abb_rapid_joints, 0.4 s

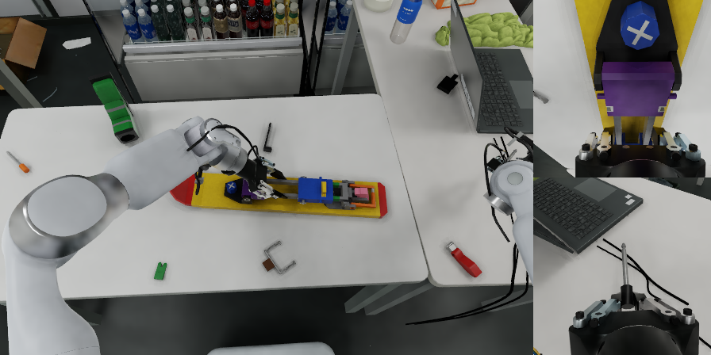R joints -34 36 8 79 103 -29 65, 606 -592 69, 47 -44 -76, -74 -66 -8, 16. L joints 150 73 -77 -56 102 7 -52, 581 -22 48, -6 -71 -71, 100 -9 0, 48. Camera 168 37 896, 47 -1 -88, -3 -100 0
T_ROB_R: MoveAbsJ [-33.5,36.3,7.8,79.0,102.6,-28.8,65.4], vmax, fine, tool0;
T_ROB_R: g_MoveTo 16.4;
T_ROB_L: MoveAbsJ [150.0,72.8,-76.7,-56.1,101.7,6.8,-51.6], vmax, fine, tool0;
T_ROB_L: g_MoveTo 48.0;

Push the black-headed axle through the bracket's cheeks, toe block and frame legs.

T_ROB_R: MoveAbsJ [-40.3,29.5,7.5,91.0,110.4,-22.4,66.1], vmax, fine, tool0;
T_ROB_R: g_MoveTo 0.3;
T_ROB_L: g_MoveTo 33.6;
